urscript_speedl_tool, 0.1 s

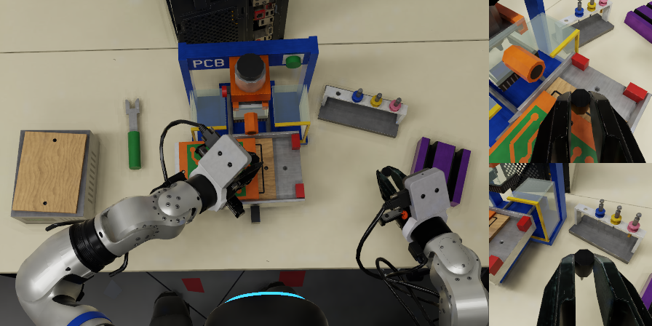R 208 799 216, -37 40 84, 92 2 39, 14. L 14 804 237, 66 51 55, 65 -2 -76, 14. Camera 938, 0 96 28, 100 0 0

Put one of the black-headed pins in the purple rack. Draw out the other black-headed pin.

speedl(in_tool([-0.065, 0.093, 0.004, -0.51, 0.01, 0.22]), a=5) # right
rq_move(255) # right
speedl(in_tool([0.023, 0.060, 0.106, -0.07, -0.04, 0.07]), a=5) # left
rq_move(255) # left
